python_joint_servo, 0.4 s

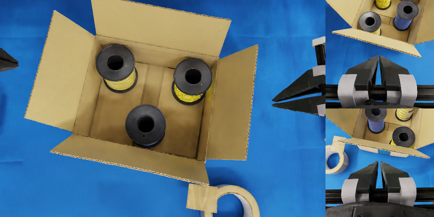R joints 7 -40 46 -4 42 5, -20 -185 227, -2 68 -74, 100 5 2, 0. L joints 12 -56 54 -4 49 5, 36 248 225, 9 -68 -73, -99 -13 0, 0. Camera -134 10 681, 21 -2 -98, 1 -100 2
right.servo_j([0.117, -0.704, 0.807, -0.075, 0.731, 0.089])
right.gripper.move(0.000)
left.servo_j([0.206, -0.969, 0.935, -0.068, 0.851, 0.093])
left.gripper.move(0.000)

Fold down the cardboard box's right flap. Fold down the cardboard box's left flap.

right.servo_j([0.135, -0.654, 0.760, -0.084, 0.805, 0.127])
left.servo_j([0.237, -0.923, 0.894, -0.074, 0.938, 0.107])
